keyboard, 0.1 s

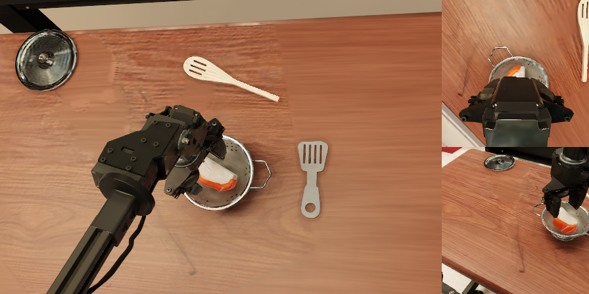R -159 657 138, -2 100 -1, 57 2 82, 41. Camera 724, -20 95 23, 98 20 0

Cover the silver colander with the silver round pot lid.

> a20 r2 w15 i1 e3 x1
